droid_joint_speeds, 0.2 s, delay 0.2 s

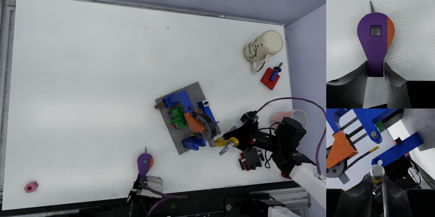R joints -6 88 32 6 -67 71, 272 -162 114, 34 89 -30, -54 -8 -84, 12. L joints -79 64 24 -22 -46 -53, 142 115 39, 77 -19 -60, -23 -97 1, 24. Camera 297 199 700, 12 -23 -97, -2 -97 23

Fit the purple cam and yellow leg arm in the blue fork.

[0.00, 0.00, 0.00, 0.00, 0.00, 0.00, 1.00, -0.12, 0.16, 0.11, 0.46, -0.17, -0.32, 1.00]
